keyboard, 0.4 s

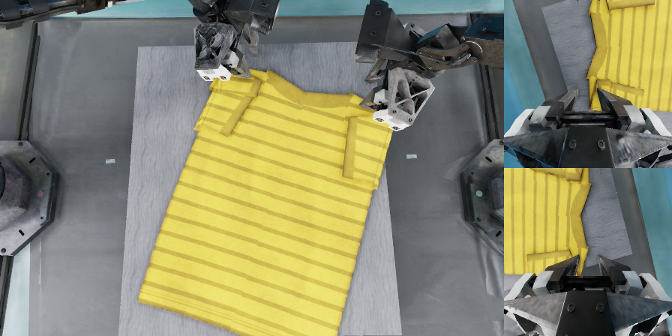R 170 668 327, -44 89 12, 27 0 96, 40. L -21 670 384, 44 89 -14, -27 -1 -96, 41. Camera 790, -2 96 29, 100 2 0

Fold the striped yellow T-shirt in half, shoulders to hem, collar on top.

L> f1 x1
